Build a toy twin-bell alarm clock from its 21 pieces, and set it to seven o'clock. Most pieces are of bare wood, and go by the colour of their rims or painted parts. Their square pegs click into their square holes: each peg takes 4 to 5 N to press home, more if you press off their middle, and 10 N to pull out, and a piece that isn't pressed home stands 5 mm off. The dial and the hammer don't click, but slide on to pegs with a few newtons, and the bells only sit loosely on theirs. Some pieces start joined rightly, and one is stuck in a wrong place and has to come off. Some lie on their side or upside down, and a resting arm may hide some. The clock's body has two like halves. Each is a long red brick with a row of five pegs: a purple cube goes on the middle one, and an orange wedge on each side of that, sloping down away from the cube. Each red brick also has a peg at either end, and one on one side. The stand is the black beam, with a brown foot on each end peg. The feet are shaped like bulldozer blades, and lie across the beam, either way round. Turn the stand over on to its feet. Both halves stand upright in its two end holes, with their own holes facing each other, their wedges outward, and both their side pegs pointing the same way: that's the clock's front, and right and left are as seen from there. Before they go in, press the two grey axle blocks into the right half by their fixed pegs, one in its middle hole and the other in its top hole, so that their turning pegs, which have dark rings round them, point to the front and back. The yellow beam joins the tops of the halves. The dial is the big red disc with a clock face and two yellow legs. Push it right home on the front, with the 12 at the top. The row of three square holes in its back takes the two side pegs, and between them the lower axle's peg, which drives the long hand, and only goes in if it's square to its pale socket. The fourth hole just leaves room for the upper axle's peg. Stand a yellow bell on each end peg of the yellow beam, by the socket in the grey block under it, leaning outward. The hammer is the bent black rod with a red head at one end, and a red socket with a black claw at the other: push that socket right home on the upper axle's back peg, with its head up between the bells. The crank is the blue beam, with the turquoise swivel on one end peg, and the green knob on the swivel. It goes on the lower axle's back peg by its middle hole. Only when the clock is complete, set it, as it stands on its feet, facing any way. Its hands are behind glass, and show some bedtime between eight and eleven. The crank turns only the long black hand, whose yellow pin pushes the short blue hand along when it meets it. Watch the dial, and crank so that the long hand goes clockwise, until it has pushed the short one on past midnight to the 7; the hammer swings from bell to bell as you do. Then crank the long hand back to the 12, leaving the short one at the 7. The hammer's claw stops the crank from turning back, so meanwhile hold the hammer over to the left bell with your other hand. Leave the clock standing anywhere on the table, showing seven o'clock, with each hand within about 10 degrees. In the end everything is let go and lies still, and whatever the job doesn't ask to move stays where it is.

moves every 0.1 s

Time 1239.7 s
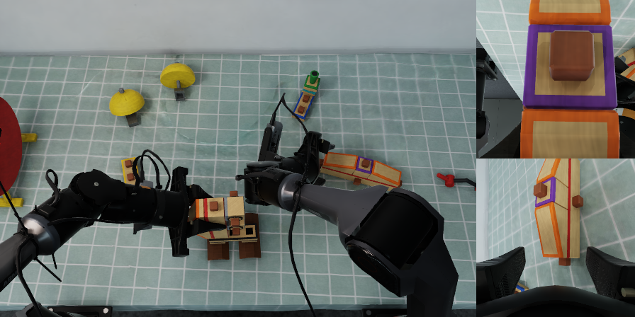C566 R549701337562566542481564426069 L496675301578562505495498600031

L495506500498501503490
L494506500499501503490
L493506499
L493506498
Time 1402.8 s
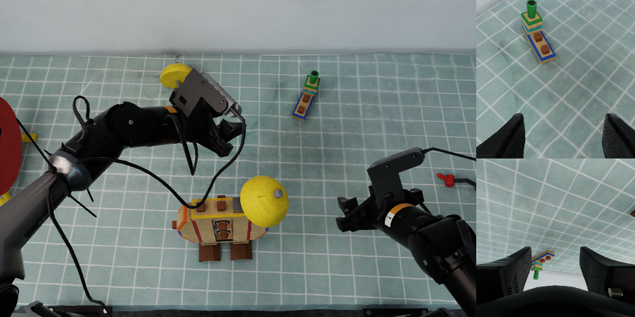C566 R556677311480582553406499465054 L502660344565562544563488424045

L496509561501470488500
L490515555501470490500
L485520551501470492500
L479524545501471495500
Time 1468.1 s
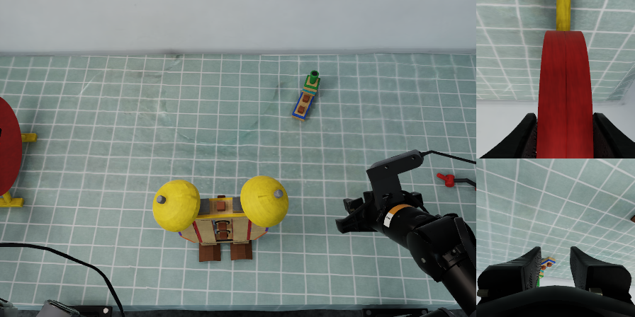C566 R556680310481584550406498467032 L383679316499570571400499500031

R499491504504499501500
R499491504504499501500
R499491504504499500500
R499491504504499500500
R498491504504499501500
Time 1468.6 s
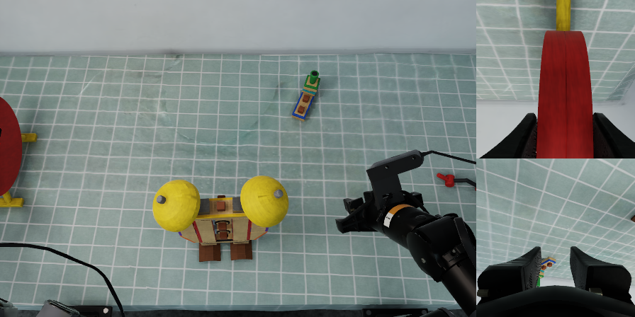C566 R556680310481584550406498467032 L383679316499570571400499500031

R499491504504499501500
R499491504504499500500
R499491504504498500500
R499491504504499501500
R499491504504499500500
R498491504504498501500
R498491504504499501500 L500495501
R499491504504499501500 L500491501
R499491504504499501500 L504484504500503500490
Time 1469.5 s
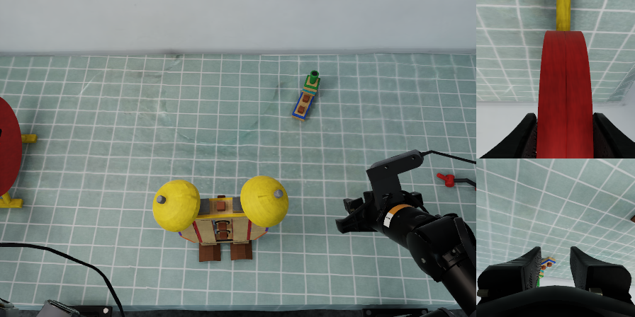C566 R556680310481584550406498467032 L383678316500571570400499501031

R498491504504499501500 L507477507501504500490
R499491504504499500500 L518474515502509500490
R499491504504499500500 L527475521502514500490
R499491504504499501500 L535480524502517499490
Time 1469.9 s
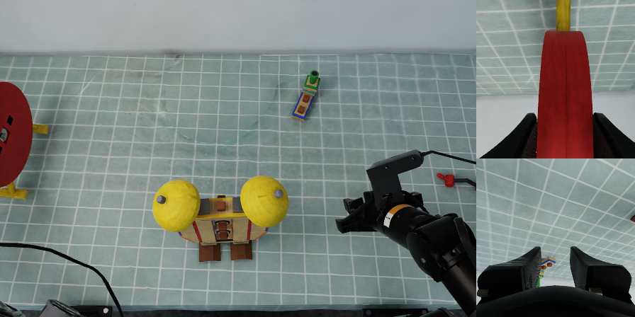C566 R556680310481584550406498467032 L389672320508572569401498513031

R499491504504499501500 L538483523501518499490
R499491504504499501500 L540486522501518499490
R499491504504498500500 L540487520502519500490
R499491504504498500500 L541488518502519500490
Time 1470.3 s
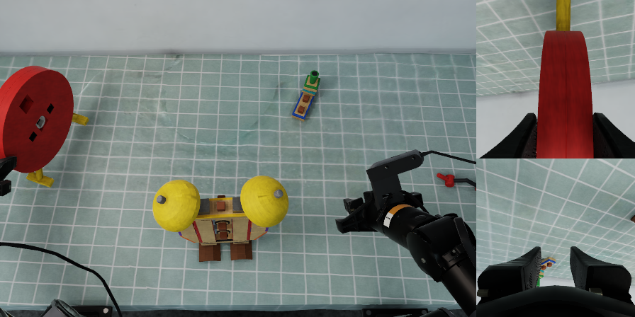C566 R556680310481584550406498467032 L402669327524572565407499536031

R499491504504499500500 L542489516502519500490
R499491504504499501500 L543491514501519500490
R498491504504499501500 L544492512501519499490
R498491504504499501500 L544494510501519499490
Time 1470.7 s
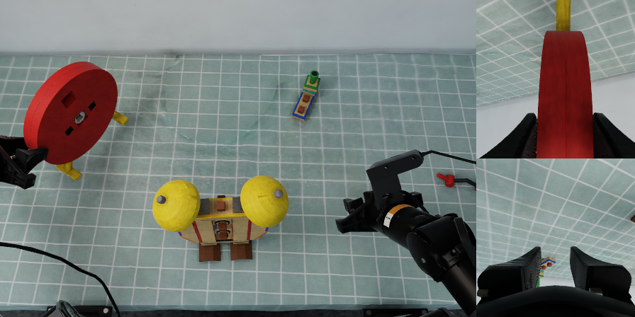C566 R556680310481584550406498467032 L417666330538572558417498556031

R499491504504499501500 L545495508501520499490
R499491504504499501500 L545498506501520499490
R498491504504499501500 L545500504501520499490
R499491504504499500500 L544501502501520499490
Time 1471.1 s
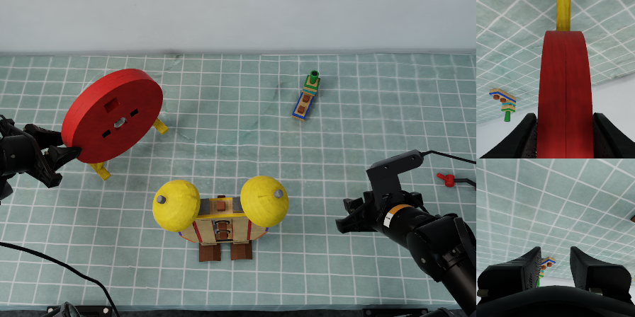C566 R556680310481584550406498467032 L432666331550572548433498574031

R499491504504499500500 L544502500501520498490
R499491504504499501500 L545503498500520498490
R499491504504499501500 L545504496500520498490
R499491504504499500500 L545504493501520498490
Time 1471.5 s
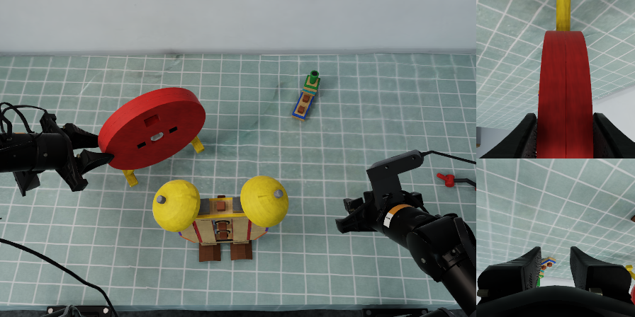C566 R556680310481584550406498467032 L447668329560573534452498588031

R499491504504498500500 L544505491501520498490
R498491504504499501500 L543506488500519498490
R499491504504499501500 L543508486500519497490
R498491504504499501500 L542509483499519497490
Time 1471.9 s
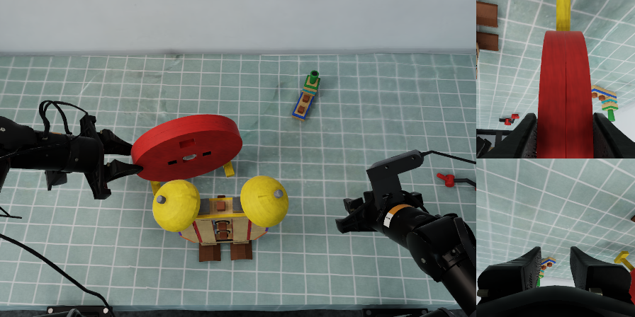C566 R556680310481584550406498467032 L460670324565573520475496597031

R498491504504498501500 L542512480499519496490
R499491504504498500500 L536513480498515496490
R499491504504499500500 L531514481498512496490
R499491504504499501500 L521515486499507497490
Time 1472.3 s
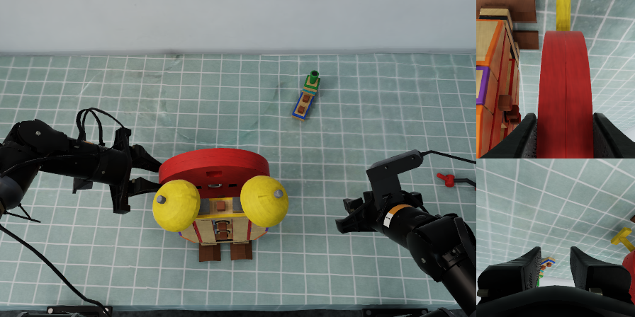C566 R556680310481584550406498467032 L471674317568573506494498600031

R499491504504499501500 L514516490499503497490
R499491504504499501500 L508513495499500497490
R499491504504499500500 L505510497499499497490
R499491504504499500500 L504506500499498497490
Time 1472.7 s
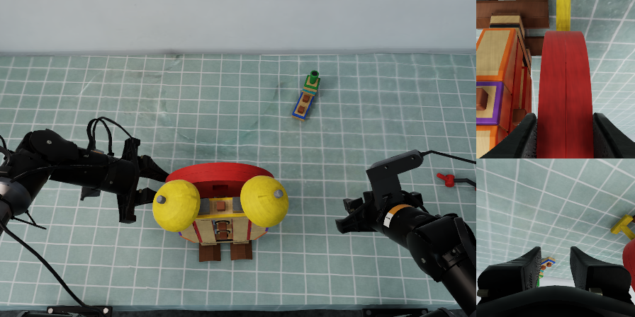C566 R556680310481584550406498467032 L472677314569573504497497600031

R499491504504499501500 L504504501499498497490
R499491504504499501500 L504502502499498497490
R499491504504499501500 L504502501499498497490
R499491504504499500500 L504502501498498497490
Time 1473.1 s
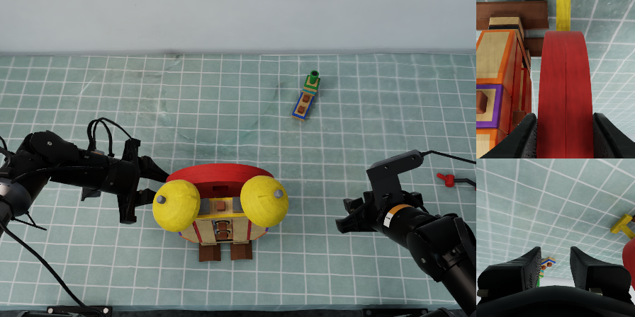C566 R556680310481584550406498467032 L472678314569573504497497600031

R499491504504499500500 L504502501498498497490
R498491504504499501500 L504501501498498497490
R499491504504499501500 L504501501498498497490
R499491504504499500500 L504501501498498497490
R499491504504499500500 L504501501498498497490
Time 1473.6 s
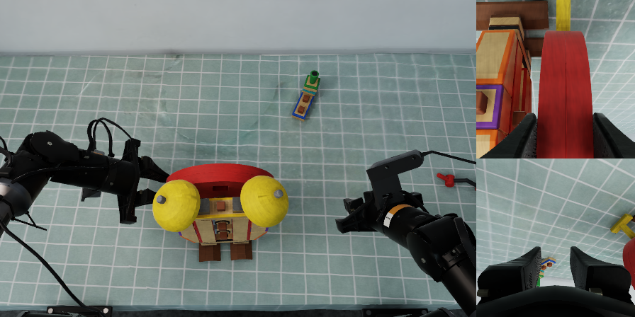C566 R556680310481584550406498467032 L473678314569572504497497600031

R499491504504499501500 L504501501498498497490
R499491504504499501500 L503501501
R499491504504498501500 L502501501
R499491504504498500500 L500501500
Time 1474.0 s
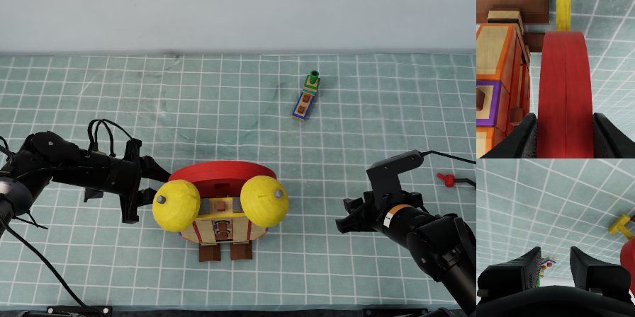C566 R556680310481584550406498467032 L473678314570571504496499600031

R499491504504498500500
R499491504504499501500
R499491504504499500500
R499491504504499500500
R499491504504499501500
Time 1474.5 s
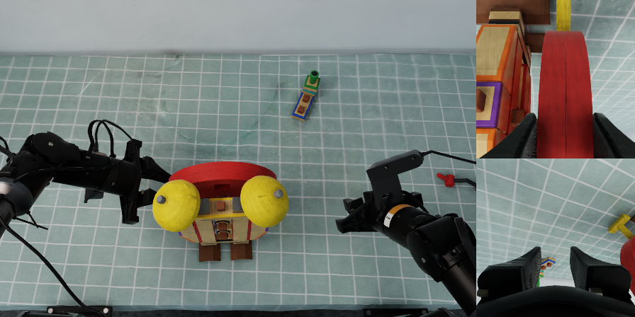C566 R556680310481584550406498467032 L474678314570571504496499600031

R499491504504499500500
R499491504504499500500
R499491504504499501500
R499491504504499501500
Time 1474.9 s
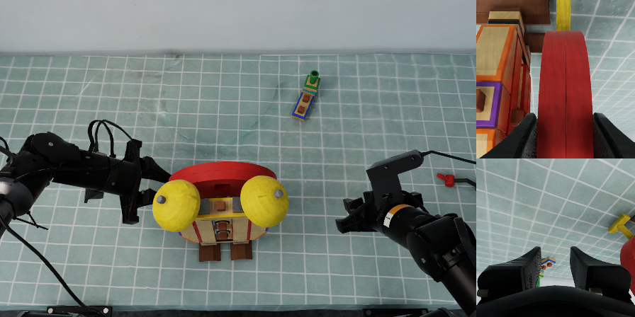C566 R556680310481584550406498467032 L474678314570571504496499600031

R499491504504499501500
R499491504504499500500
R499491504504499500500 L500501498
R499491504504499501500 L500503495500501499490
R499491504504499500500 L500503494
R499491504504499500500 L500502494
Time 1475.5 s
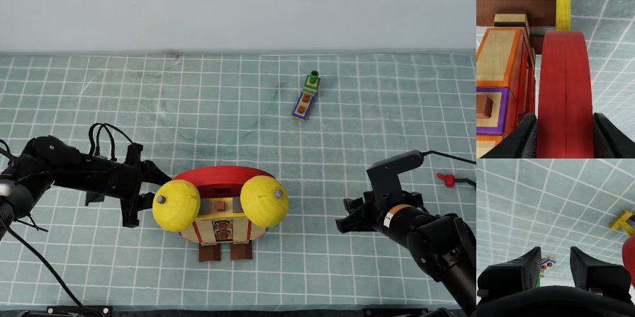C566 R556680310481584550406498467032 L474679313571570503497499600031

R499491504504499501500 L499501495
R499491504504499501500 L499500494
R499491504504498501500 L499500494
R499491504504498500500 L500500495
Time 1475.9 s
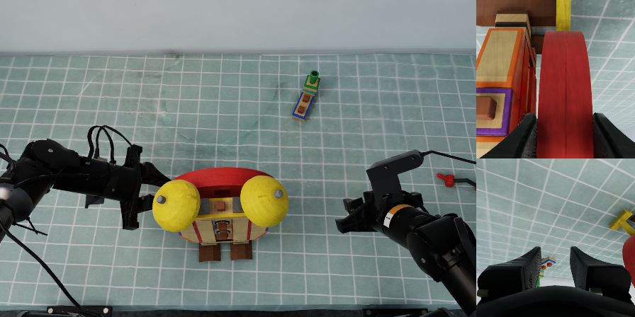C566 R556680310481584550406498467032 L474679312571570504496498600031

R499491504504498500500 L500500496
R499491504504499501500 L500500496
R499491504504499500500 L499500496
R499491504504499500500 L499500496
R499491504504499501500 L499500497
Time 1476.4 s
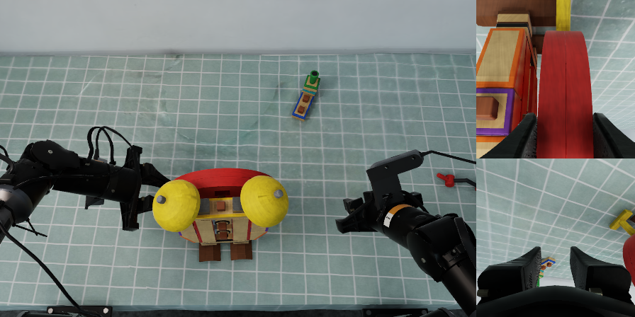C566 R556680310481584550406498467032 L474679312571570504496498600031

R499491504504499501500 L499500497
R499491504504499500500 L500500497
R499491504504499500500 L500500497
R499491504504499501500 L500500498
R499491504504499501500 L499500498
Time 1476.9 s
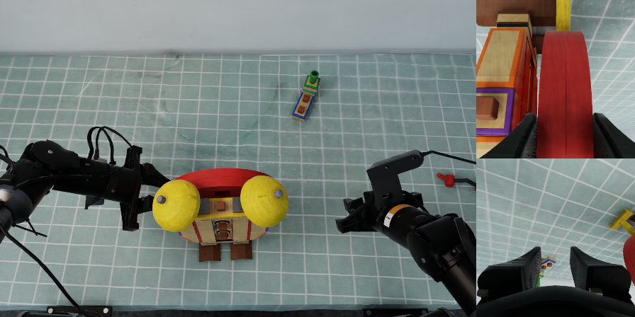C566 R556680310481584550406498467032 L474679312571570504496498600031

R499491504504499500500 L499500498
R499491504504499500500 L499500498
R499491504504499501500 L500500498
R499491504504499501500 L500500497
R499491504504499500500 L500500498
R499491504504498500500 L499500498
R498491504504499501500 L499500498
R499491504504499501500 L499500498
R498491504504498501500 L500500498
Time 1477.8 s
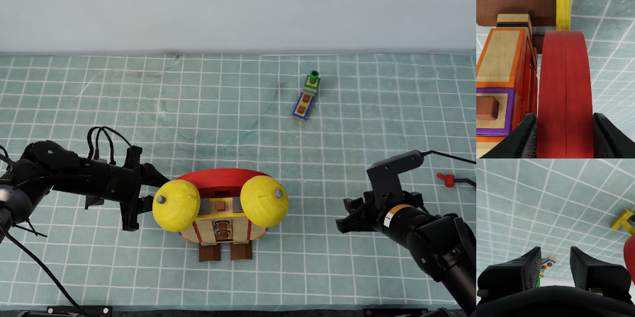C566 R556680310481584550406498467032 L474679312571570504496498600031

R498491504504498501500 L500500498
R499491504504499500500 L500500498
R499491504504499500500 L499500498
R499491504504499501500 L499500498
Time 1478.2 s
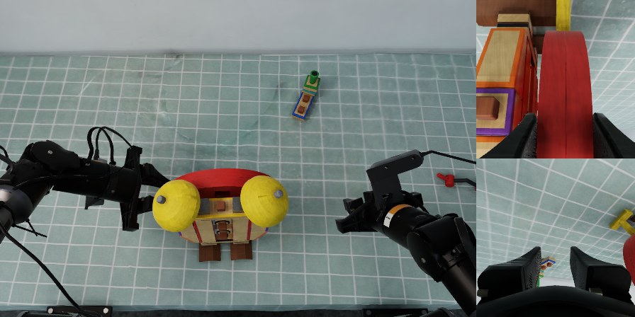C566 R556680310481584550406498467032 L474679312571570504496498600031

R499491504504499500500
R499491504504499500500
R499491504504499501500 L499499498
R499491504504499501500 L499499498
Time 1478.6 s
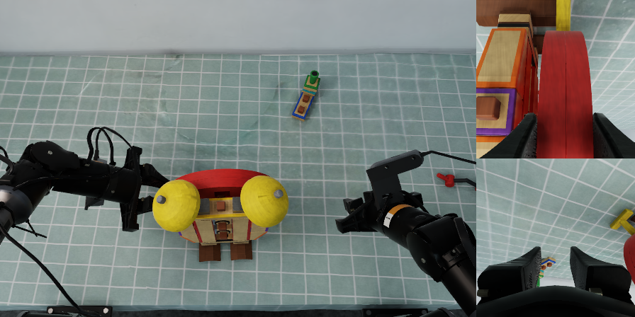C566 R556680310481584550406498467032 L474679311571570504496498600031

R499491504504499501500 L499499497499501501490
R499491504504499500500 L498499497
R499491504504499500500 L499499498
R499491504504499501500
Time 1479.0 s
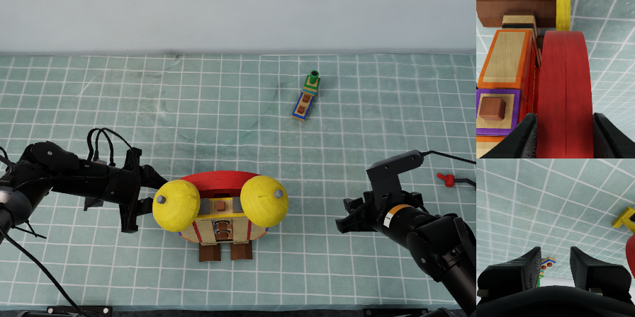C566 R556680310481584550406498467032 L473679311571570503497499600031

R499491504504499501500
R499491504504499500500
R499491504504498500500
R499491504504499501500
R499491504504499501500
R498491504504498501500
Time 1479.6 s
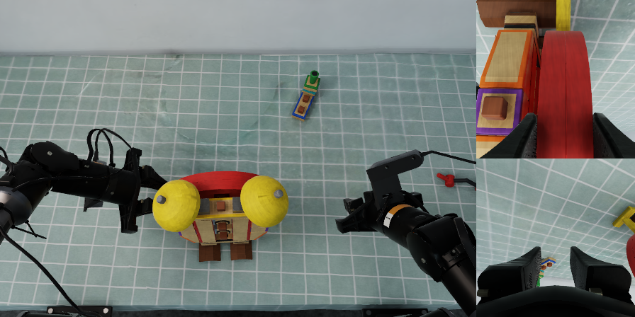C566 R556680310481584550406498467032 L473679310571570503497500600031

R499491504504498500500
R499491504504499500500
R499491504504499500500
R499491504504499501500
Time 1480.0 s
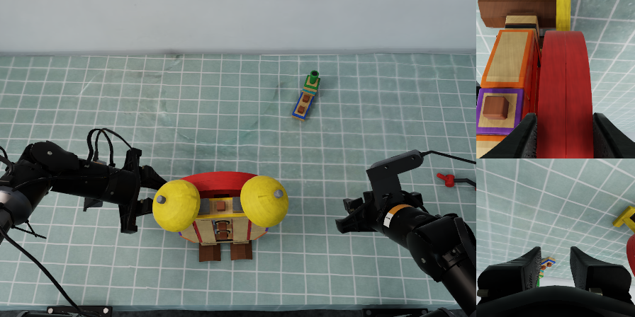C566 R556680310481584550406498467032 L473679310571571502497500600031

R500491505504499500500
R499491504504499500500
R499491504504499501500
R499491504504499501500
R499491504504499500500
R499491504504499500500
R499491504504499501500
R499491504504499501500
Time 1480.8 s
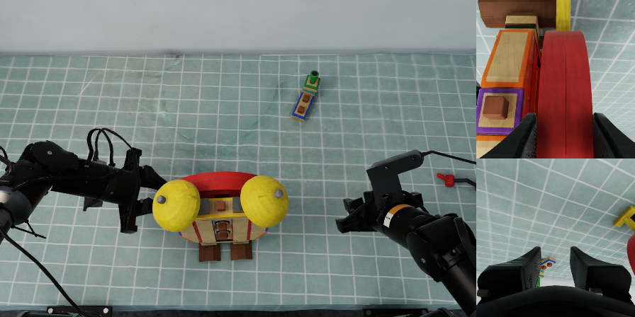C566 R556680310481584550406498467032 L473679310571571502497500600031

R499491504504499500500
R499491504504498500500
R499491504504499501500
R499491504504499501500
R498491504504499500500
R499491504504498500500
R499491504504499501500
R499491504504499501500 L500500500501500501490
R499491504504499501500 L500500499
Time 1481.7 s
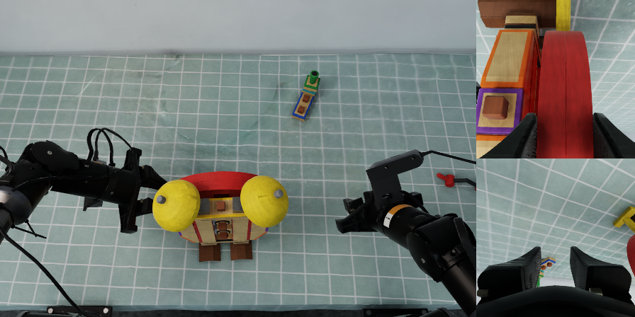C566 R556680310481584550406498467032 L473679310571571502497499600031

R499491504504499501500 L499500498
R499491504504499500500 L499500498
R499491504504499500500 L499501497
R499491504504499501500 L499501496
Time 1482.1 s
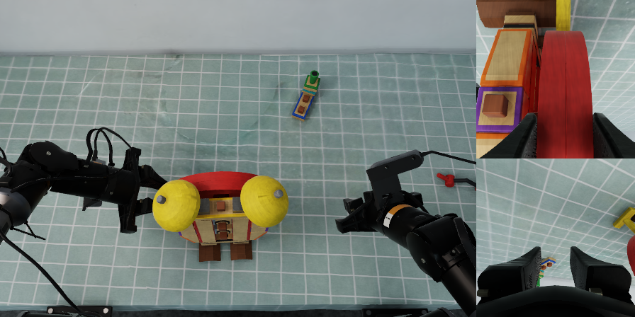C566 R556680310481584550406498467032 L473679310571571503497498600031

R499491504504499501500 L500502495
R499491504504498500500 L500502495
R499491504504498500500 L500503494
R499491504504498500500 L500503493
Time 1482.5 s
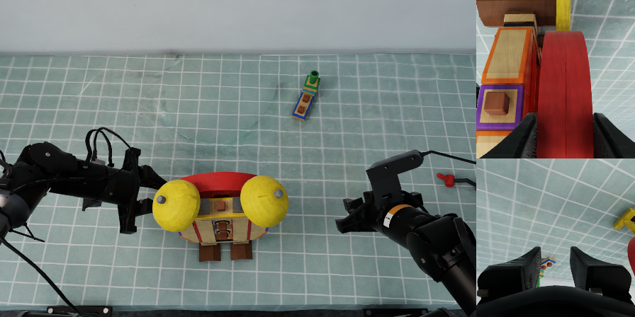C566 R556680310481584550406498467032 L473678310570571504497497600031

R499491504504499501500 L500504492
R499491504504499501500 L500504492
R499491504504499501500 L500504492
R499491504504499500500 L500503493
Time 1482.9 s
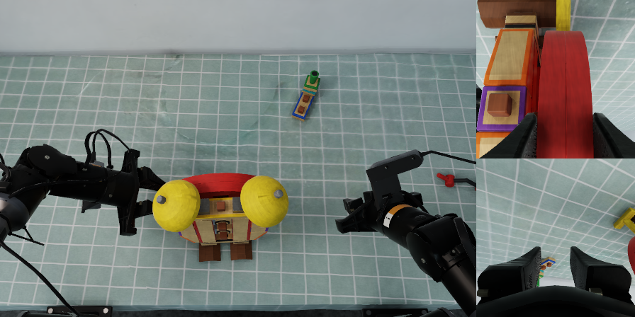C566 R556680310481584550406498467032 L473678310570571505496497600031

R499491504504499500500 L501503493
R499491504504499501500 L501503493
R499491504504499501500 L501503494
R499491504504499501500 L501503494
R499491504504498500500 L500503494
R499491504504498500500 L501503494
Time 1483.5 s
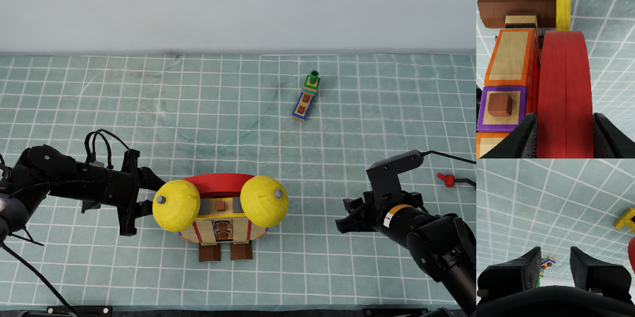C566 R556680310481584550406498467032 L473678310570571505496497600031

R499491504504499500500 L501503494
R499491504504499501500 L501503494
R499491504504499501500 L501503494
R498491504504499501500 L500503494
R499491504504499501500 L500502494
R499491504504499501500 L500502495
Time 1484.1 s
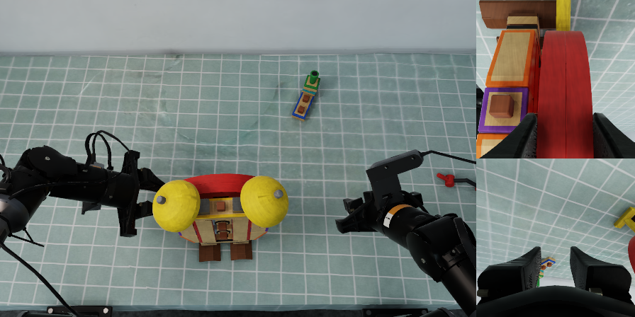C566 R556680310481584550406498467032 L473679309570571505496498600031

R499491504504499501500 L501502495
R499491504504499500500 L501502495
R499491504504499500500 L501502495
R499492504504499501500 L500501496
R499492504504499501500 L500501496
R499492504504499501500 L500501496
R499493504503499500500 L501501496
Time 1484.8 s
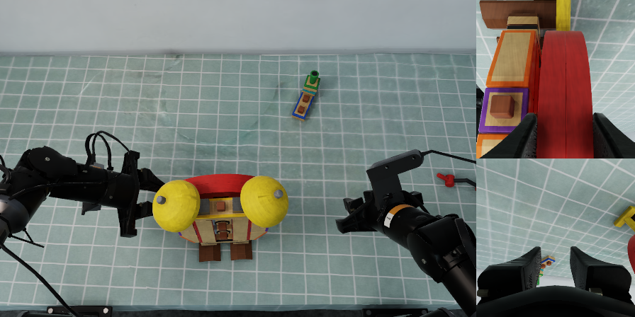C566 R556679310480584551406499466032 L473679309570571505496498600031

R499493504503499500500 L501501496
R499493503503499501500 L500501496
R499493503503499501500 L500501496
R499493503503499500500 L501501496
R499493503503500500500 L501501496
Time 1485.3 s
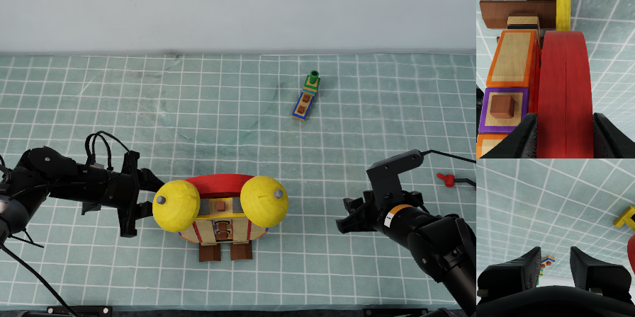C566 R556679310480584551406498466032 L473679309570571505495498600031

R499493503503500501500 L500501496
R499493504503500501500 L500501496
R499493503503499500500 L501501496
R499493503503499500500 L501501496
R499493503503499500500 L500502496
R499493503503499500500 L501502496
R499493503503499500500 L501503496
R499493503503499500500 L500503495
R499493503503499500500 L501504495
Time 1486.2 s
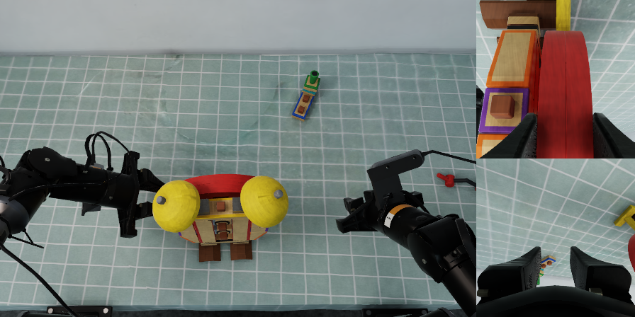C566 R556679310480584551406498467032 L473679309570571505495498600031

R499494503 L501504495
R499495503 L500504496
R499496503 L500504496
R499497502 L500504496
R500497502 L500504496
R500497502 L500504496
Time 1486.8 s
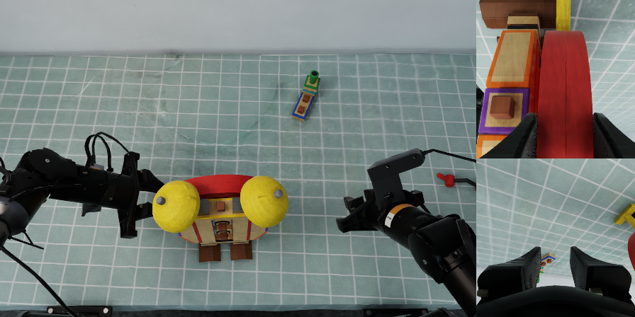C566 R556678310480583552406499466032 L473679309570571505495498600031

R499498502 L500503496
R499498502 L500503497
R499497502 L500502497
R499497502 L500502497
